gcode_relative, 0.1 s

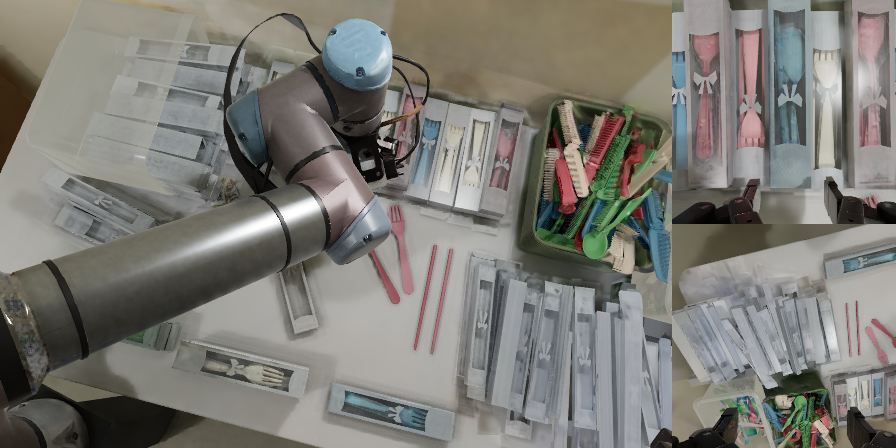R 371 -373 401, 44 1 -90, 4 100 3, 87. L 615 58 76, 0 0 -100, 20 -98 0, 55. Camera 310 -59 856, 24 11 -96, 42 -91 0

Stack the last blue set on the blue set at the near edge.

T2 G91 G1 X0.0 Y0.6 Z-3.5
